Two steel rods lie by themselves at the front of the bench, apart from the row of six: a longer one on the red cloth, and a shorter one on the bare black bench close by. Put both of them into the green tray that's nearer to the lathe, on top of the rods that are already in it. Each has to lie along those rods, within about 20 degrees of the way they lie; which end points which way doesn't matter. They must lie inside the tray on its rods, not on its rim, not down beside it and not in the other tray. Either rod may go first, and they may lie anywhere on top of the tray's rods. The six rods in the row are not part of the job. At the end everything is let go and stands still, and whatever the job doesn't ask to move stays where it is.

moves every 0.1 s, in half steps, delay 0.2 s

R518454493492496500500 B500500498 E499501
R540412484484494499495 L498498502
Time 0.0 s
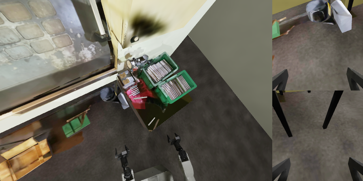C569 R663775214491563577597487521090e687743065 L519771189473558577596516522089e561743042 E500522

R552378486486492497490
R575386484489492496492
R540424492490494498500 L498496502
R543414478482490496495e817350598 L500494502
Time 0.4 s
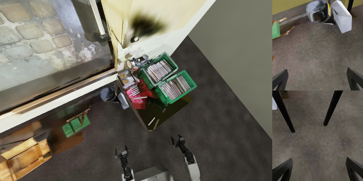C569 R669757212488568572596490526079e699740069 L519771189473559576596516522089e561742042 E500522

R557382469475484495495e847298621
R582348459471480492492e870244636
R580358459471482490495e841246630
R576378456472486488500e812250620
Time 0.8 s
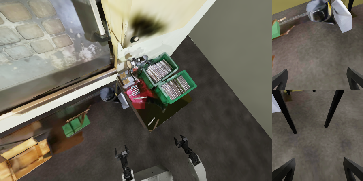C569 R668752212484569570595492530072e715733074 L519771189473559576596516522089e561741042 E500522

R589354444466480487500e814212620
R577374440466482487495e784220608
R579388444468486487495e757228601
R592358437464482485500e752198594
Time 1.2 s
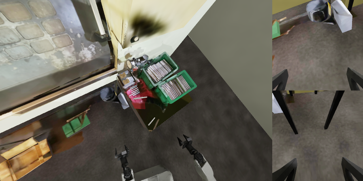C569 R672743212481571568594493534067e733723081 L519771189473559576596516522089e561741042 E500522

R586376438466484485500e726210584
R581390443470488486500e699226575
R591364435466482485500e697194566
R584378439470484486495e672212559
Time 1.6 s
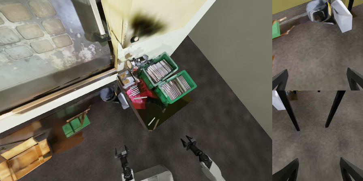C569 R675734210478574563592494539064e750707088 L519771189473558576596516522089e561741042 E500522

R576394446474488487495e647234550
R586366440473482484500e645198541
R576382446474486487500e622226535
R587352442472480486500e616194521
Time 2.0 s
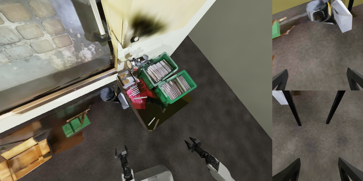C569 R680726206477579557589494545058e762689093 L519771189473558576596516522089e561741042 E500522

R577370450478484487495e595228515
R585344442476478487495e588198499 L500496500
R576364448480482490500e569240493
R566384456484486491500e553282488
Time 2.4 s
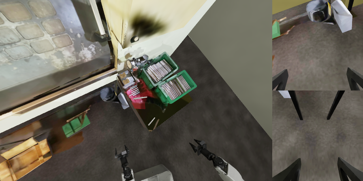C569 R684716203475583551586494551053e771669095 L519771189473558576596516522089e561741042 E500522

R572366447480480488500e546252477
R559380461485484491495e533294478
R568358455484478489495e521254466
R573348443482472488500e505218454
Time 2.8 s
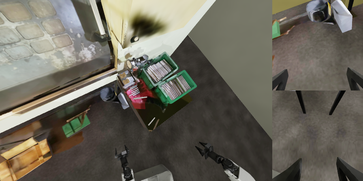C569 R691704199474586544582495557050e777647095 L519771189473558576596516522089e561741042 E500522

R557374450484476491495e494246460
R564354444482470488495e474216446
R552374453486474489500e466242456
R562354445484468489500e447222440
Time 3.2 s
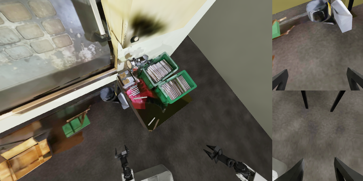C569 R696695195473588538578497563043e778628092 L519771189473558576596516522089e561741042 E500522

R553376451486472489495e441248449
R561356441484466487495e422238433
R553378449486472487500e419264445
R563356441485466485500e406264428
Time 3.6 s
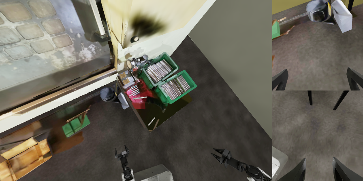C569 R700683191471590533571498570038e775606087 L519771189473558576596516522089e561741042 E500522

R553378448486470487496e410296439
R563358439487464485495e405306424
R571338431485458483500e404320411
R560360445489466485500e419360425
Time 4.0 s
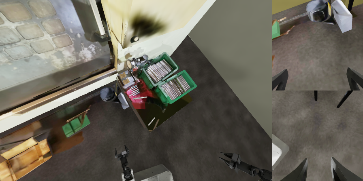C569 R705671185470592524561500579033e767584080 L519771189473558576596516522089e561741042 E500522

R547390458492476488500e438396441
R532428472496486491500e457432461
R516466489499496494500
R502494498
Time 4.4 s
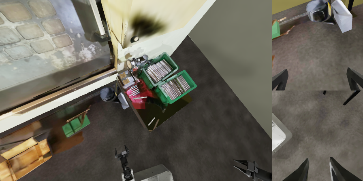C569 R712655179473595517551499586033e761572074 L519771189473558576596516522089e561741042 E500522

R499504496
R496502497
hold
hold
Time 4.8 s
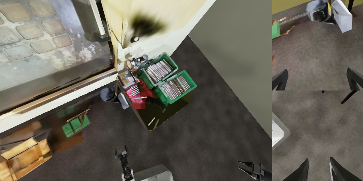C569 R713654179473595518551498586033e759569072 L519771189473558576596516522089e561741042 E500522

hold
hold
hold
B504501506
